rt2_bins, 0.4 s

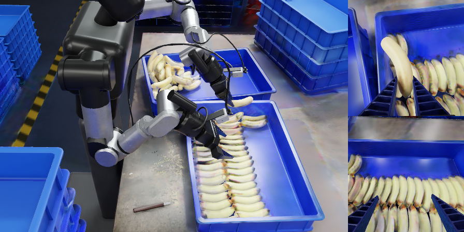R 440 -225 154, 80 10 -59, 13 -99 0, 103. L 494 41 132, 63 -10 -77, -11 -99 4, 30. Camera 243 -1012 1001, 0 74 -67, 100 1 2

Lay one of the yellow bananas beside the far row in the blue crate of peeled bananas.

0 128 128 128 128 128 128 0 173 73 92 126 126 96 255
